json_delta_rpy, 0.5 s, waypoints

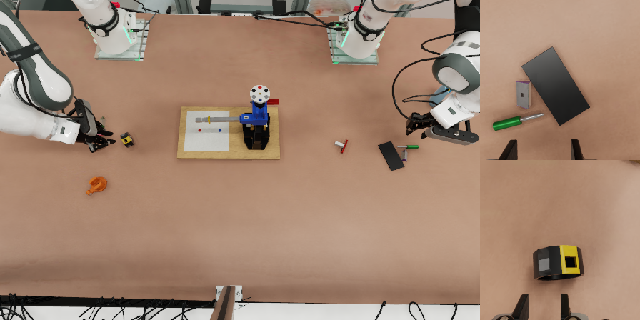R 467 -451 65, -21 39 -90, 92 40 -4, 31. L 463 623 133, 0 -1 -100, -25 -97 1, 50. Camera 840 27 936, -32 0 -95, -1 100 0

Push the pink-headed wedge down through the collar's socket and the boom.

{"right": {"position": {"x": -28.7, "y": -14.3, "z": 1.2}, "rotation": {"roll": -36.0, "pitch": -12.8, "yaw": -0.3}, "grip": 0.36}, "left": {"position": {"x": 0.0, "y": -0.1, "z": -0.1}}}
